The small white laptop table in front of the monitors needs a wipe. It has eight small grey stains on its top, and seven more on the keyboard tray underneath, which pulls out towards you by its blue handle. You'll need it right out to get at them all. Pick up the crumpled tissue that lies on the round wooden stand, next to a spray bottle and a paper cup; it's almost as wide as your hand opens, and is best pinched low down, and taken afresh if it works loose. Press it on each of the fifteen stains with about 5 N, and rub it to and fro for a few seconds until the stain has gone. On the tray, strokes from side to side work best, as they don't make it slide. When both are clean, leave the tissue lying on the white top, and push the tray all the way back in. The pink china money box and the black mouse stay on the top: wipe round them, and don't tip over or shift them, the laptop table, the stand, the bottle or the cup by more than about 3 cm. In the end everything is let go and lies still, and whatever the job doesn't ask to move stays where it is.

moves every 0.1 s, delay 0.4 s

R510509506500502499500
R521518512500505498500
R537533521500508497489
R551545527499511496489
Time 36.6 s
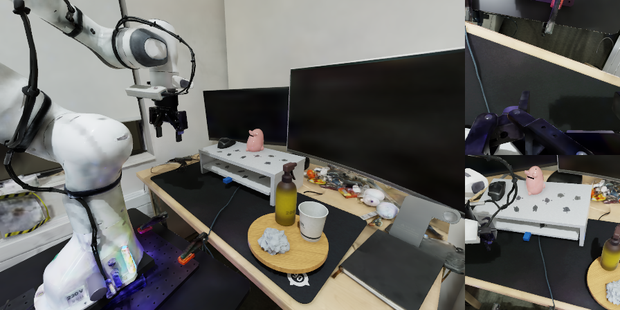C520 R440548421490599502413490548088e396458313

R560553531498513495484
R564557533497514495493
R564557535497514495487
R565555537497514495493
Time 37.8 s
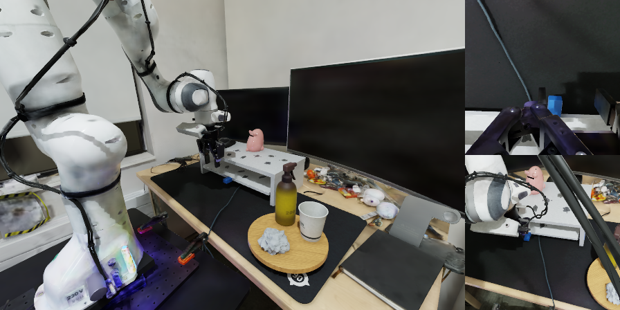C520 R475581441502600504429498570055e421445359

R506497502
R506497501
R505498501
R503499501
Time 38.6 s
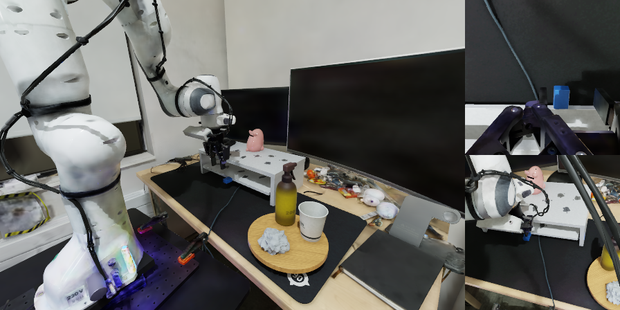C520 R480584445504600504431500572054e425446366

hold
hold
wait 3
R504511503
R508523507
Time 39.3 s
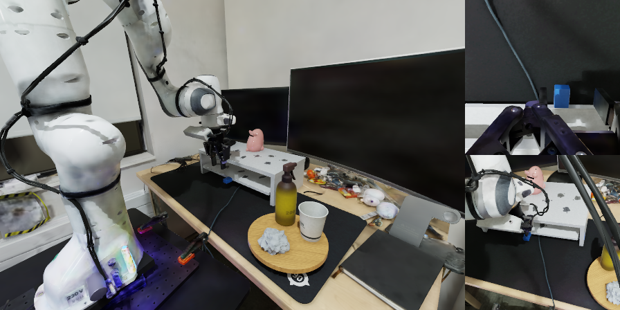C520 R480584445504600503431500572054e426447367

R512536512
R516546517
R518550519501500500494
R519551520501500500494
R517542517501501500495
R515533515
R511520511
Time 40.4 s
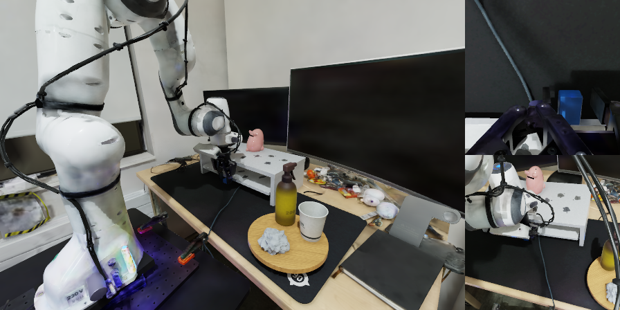C520 R486604451502600502431500572048e440454383

R504499501502500498465
R502499501501500498474
R502499501501500498474
R502499501501500499474
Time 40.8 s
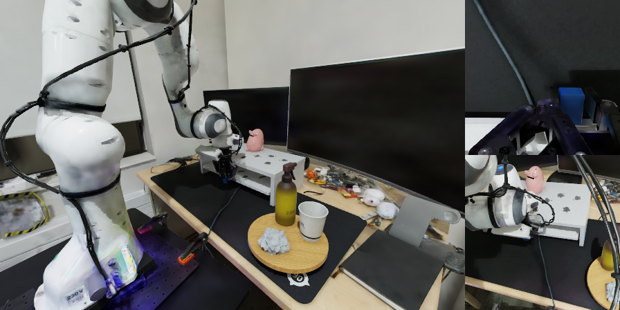C520 R487606452502600502431500572030e441456386

R502499501
R502499501
R502499501
R502499501
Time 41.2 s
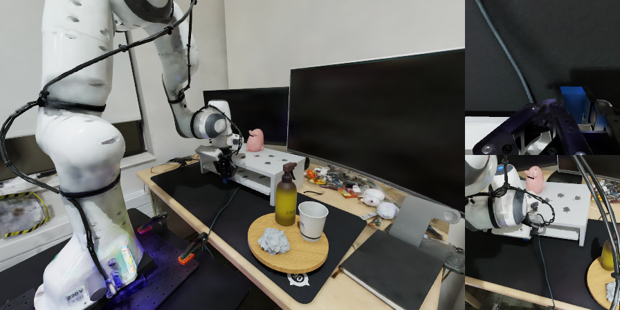C520 R487606452503600502431500572025e441456386

R493499492
R484499483500500501490
R470499470499500502490
R456499456497500503490
R444499445495500505490
R436499437494500506490
R433500434493500507490
R432500434494500507490
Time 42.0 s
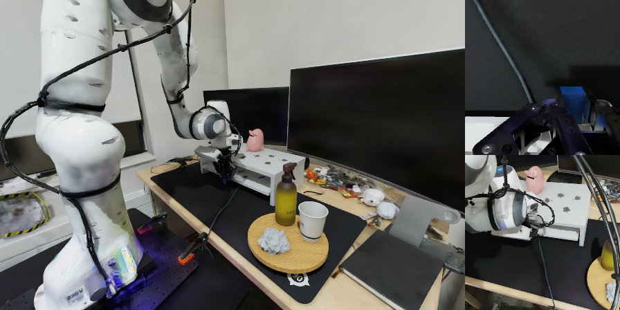C520 R486606452503600503431500572025e441456385

R434500435494500507490
R435500437494500507490
R444500446495500506490
R453500454495500505490
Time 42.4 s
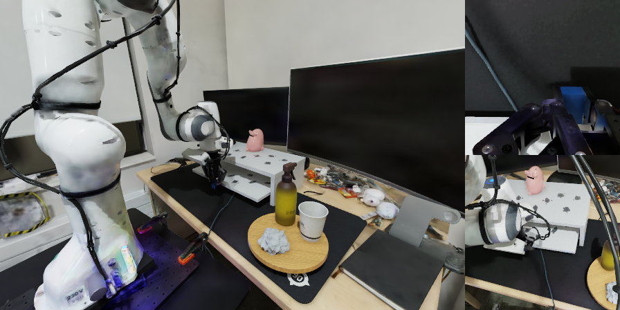C520 R474606439501600500431500572025e435451378

R465500466496500504490
R474500475497500504490
R481500481497500503490
R484500484498500503490
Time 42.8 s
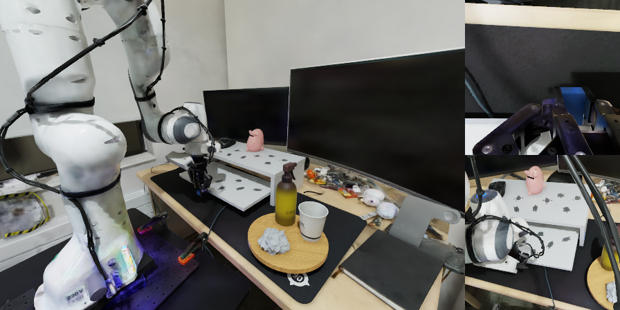C520 R460606427497600497431500573025e428448371

R485500485498500503490
R485500485498500503490
R486500486498500503490
R488500488498500503490
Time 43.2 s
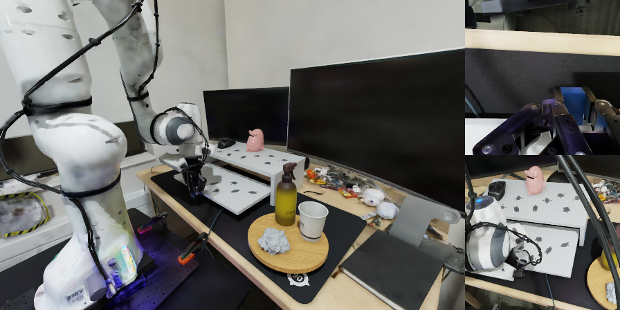C520 R457606423496600496431500572025e426447368

R491500490498500502490
R493500492
R495500494
R496500496
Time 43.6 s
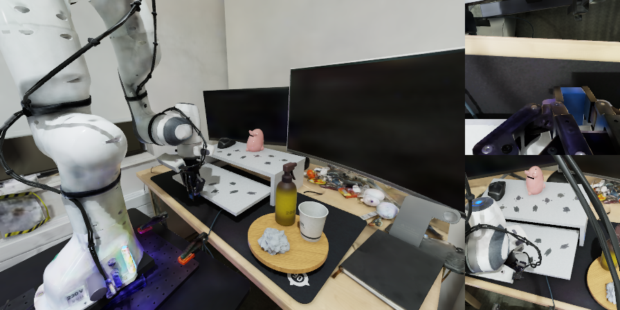C520 R455606422495600496431500573025e425446368

R498500498
R499500498
R499500498
R499500498499499501518
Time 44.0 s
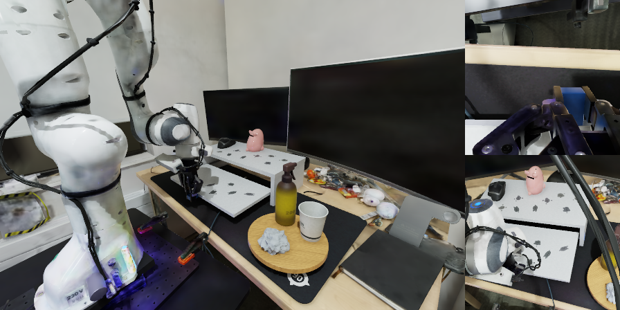C520 R453606420494600495431500573025e424446367

R499500498499499501518
R499500498499499501518
R503498505501499499511
R507497509
R507496510
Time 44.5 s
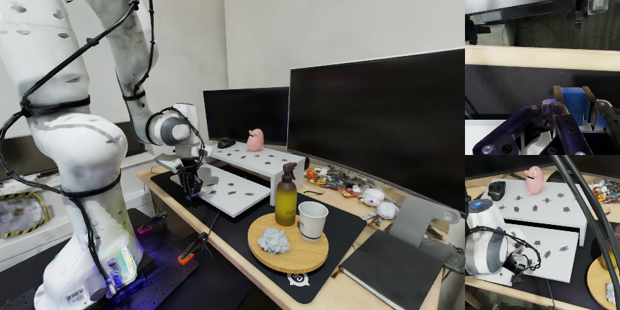C520 R453606419493600494431500573029e424446366

R507497509
R506499508
R504500505
R502502502
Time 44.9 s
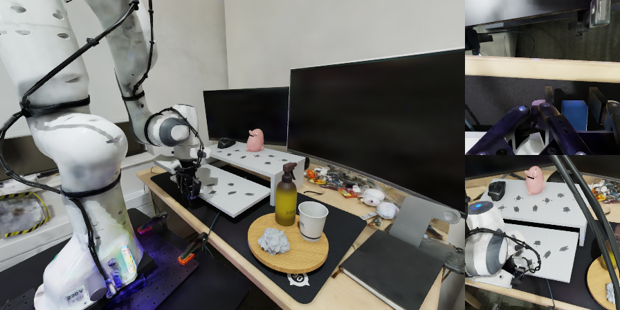C520 R451606417492599492431500572043e424446366

R501502501
R501503500
R504488497501500498505
R506474494503500497505
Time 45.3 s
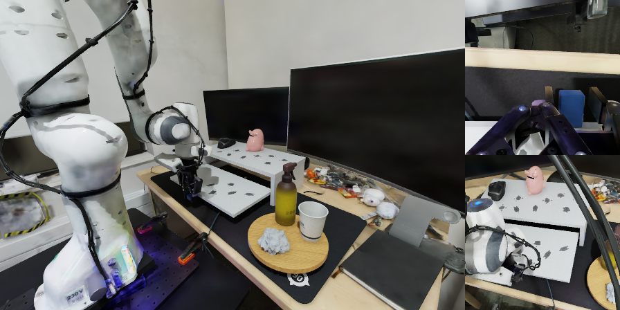C520 R452605419493600494431500572043e423446366

R516455485505501495513
R524440473506501494509
R538445455504501495512
R547455442503500496505
R552472434501500498509
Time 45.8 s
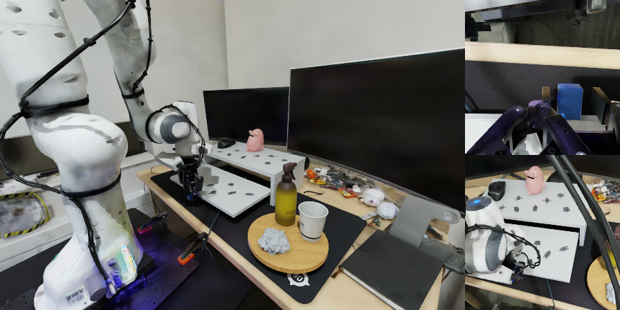C520 R454603421495600496431500572050e421446363

R553485432500500500505
R553493434499500501509
R553497436499500501505
R555498438499500502508
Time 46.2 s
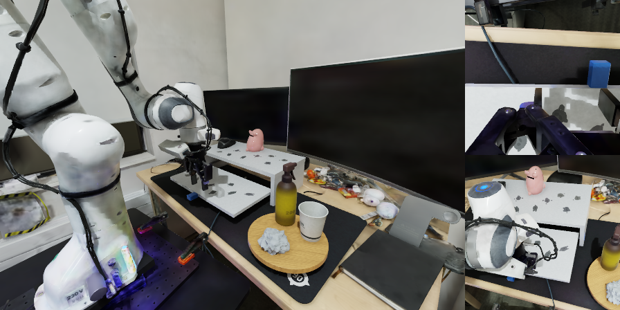C520 R466589412500600500431500572064e410445346

R557498440498500502505
R560499440498500502510
R561500440497499502505
R561506440497499503509
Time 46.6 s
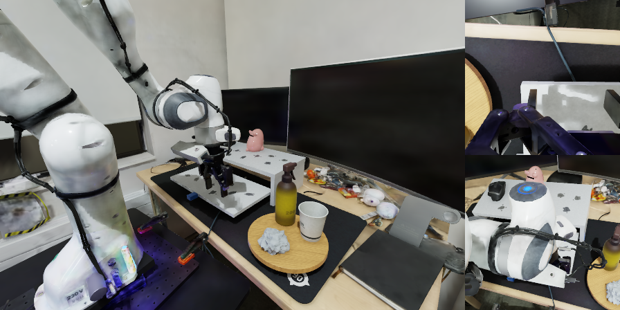C520 R481586395501600501431500572074e407446340

R561511440497499503500
R555518446497500503500
R550524453498500503500
R540525465
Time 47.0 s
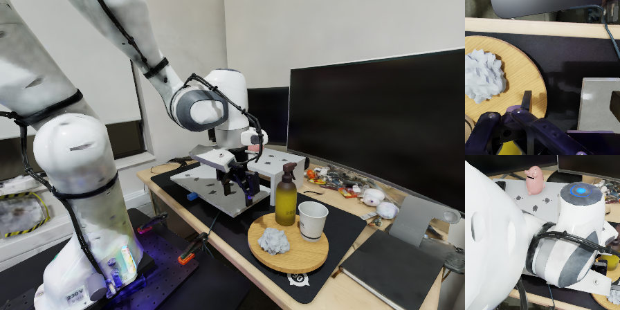C520 R500584376502600503431500572084e413446342

R532524474
R521518485
R513511493
R508506498
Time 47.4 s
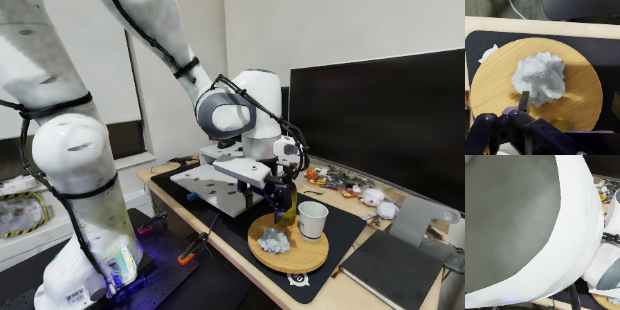C520 R515587361501600501430500572088e425446347

R505502500
R504501501
R503501501
R502501501
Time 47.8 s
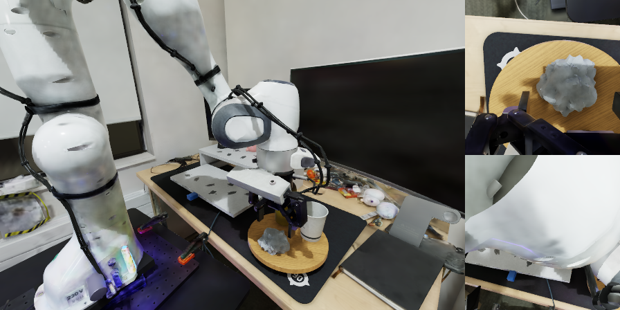C520 R520592355500600499430500571088e435447352

R502501500
hold
hold
hold
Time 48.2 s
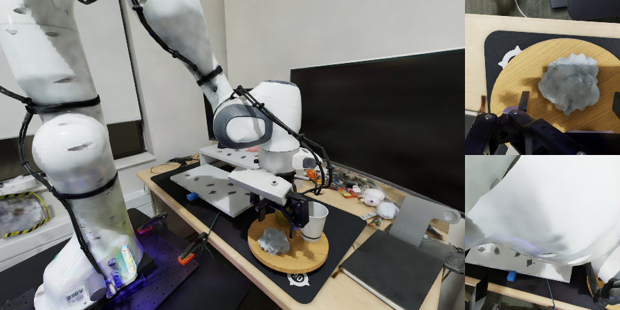C520 R521592355500600500430500572088e435447352

hold
hold
hold
R499503501
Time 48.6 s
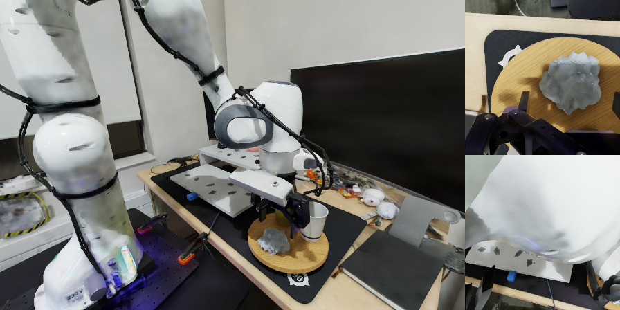C520 R522593355500600500431500572088e436447352

R499506502
R498508502
R497510502
R496511502
R496510502
R497511502
R497511502
